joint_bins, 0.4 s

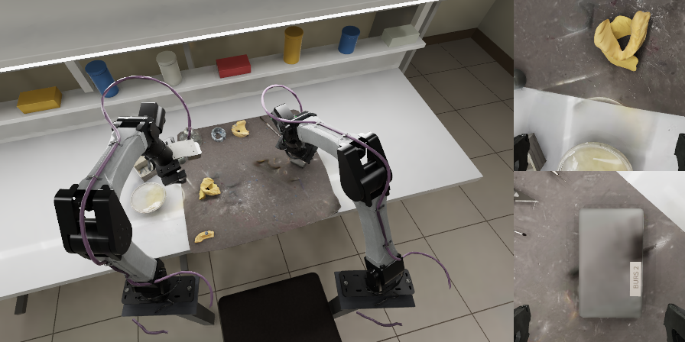R joints 29 129 102 -51 20 61, 448 -130 68, 34 -21 -92, -56 -83 -2, 80. L joints -3 93 78 -65 10 65, 324 260 173, 16 -19 -97, -93 -36 -9, 85. Camera -146 23 908, 52 0 -85, -3 -100 -1

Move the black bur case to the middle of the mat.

128 127 127 128 128 127 225 114 157 137 132 124 169 228
